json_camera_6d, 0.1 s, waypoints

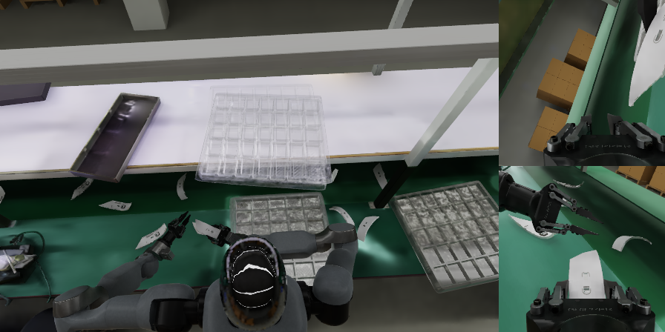R -189 311 1377, -71 -9 70, 43 -84 32, 48. L -300 239 1410, 47 -63 62, 33 78 53, 23. Camera 1429, -2 -56 -83
{"right": {"position": [-0.189, 0.311, 1.377], "rotation": [-0.562, -0.529, -0.636, 0.428, -0.843, 0.324], "gripper": 0.048}, "left": {"position": [-0.300, 0.239, 1.410], "rotation": [0.819, 0.039, -0.572, 0.335, 0.778, 0.531], "gripper": 0.023}}

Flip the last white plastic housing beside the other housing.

{"right": {"position": [-0.200, 0.363, 1.373], "rotation": [-0.654, -0.287, -0.700, 0.228, -0.957, 0.179], "gripper": 0.030}, "left": {"position": [-0.336, 0.224, 1.422], "rotation": [0.646, -0.295, -0.704, 0.605, 0.760, 0.237], "gripper": 0.024}}
